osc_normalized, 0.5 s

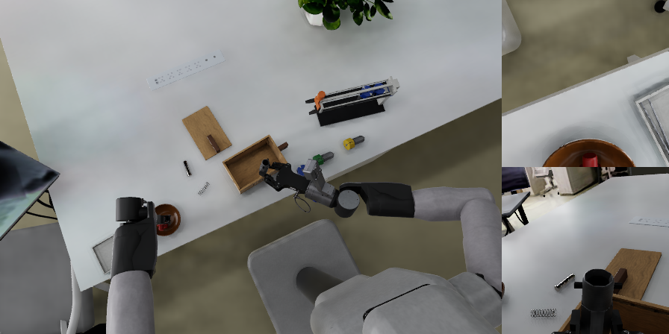R 450 45 156, 75 64 -18, 60 -76 -23, 25. L 451 409 70, 1 -2 -100, 35 94 -1, 20. Camera 283 172 1120, 20 -9 -98, -41 -91 0

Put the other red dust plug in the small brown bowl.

[0.000, 0.004, 0.006, 0.007, -0.003, 0.001, 0.65, -0.006, 0.013, -0.095, 0.011, 0.004, 0.009, 1.00]
